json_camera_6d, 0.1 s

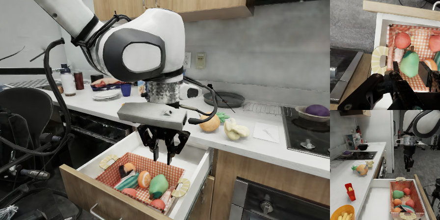R -6 130 467, -1 93 38, -93 -15 33, 36. Camera 551, -1 -93 -36
{"arm": {"position": [-0.006, 0.130, 0.467], "rotation": [-0.360, 0.347, -0.866, -0.933, -0.147, 0.328], "gripper": 0.036}}

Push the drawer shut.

{"arm": {"position": [-0.045, 0.146, 0.447], "rotation": [-0.384, 0.344, -0.857, -0.923, -0.139, 0.358], "gripper": 0.036}}
